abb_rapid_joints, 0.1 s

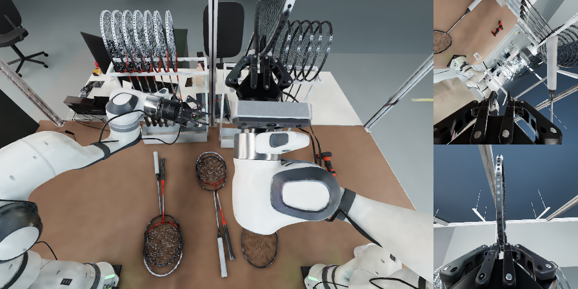R joints 46 -13 18 -99 -121 112 102, 381 -79 930, 83 -2 55, -1 -100 -3, 11. L joints -4 7 -24 -100 -85 107 -35, 492 31 596, -18 -98 -10, 73 -20 65, 34. Camera 6 8 1116, 58 -2 -81, 1 -100 3
T_ROB_R: MoveAbsJ [46.0,-13.1,18.2,-98.8,-120.8,111.7,102.3], vmax, fine, tool0;
T_ROB_R: g_MoveTo 10.5;
T_ROB_L: MoveAbsJ [-4.3,6.6,-23.9,-99.6,-85.3,107.2,-34.8], vmax, fine, tool0;
T_ROB_L: g_MoveTo 34.3;

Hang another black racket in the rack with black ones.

T_ROB_R: MoveAbsJ [43.7,-10.2,13.2,-87.5,-120.8,123.1,98.0], vmax, fine, tool0;
T_ROB_R: g_MoveTo 0.0;
T_ROB_L: MoveAbsJ [-7.9,17.3,-24.8,-93.1,-71.2,103.8,-29.4], vmax, fine, tool0;
T_ROB_L: g_MoveTo 33.8;
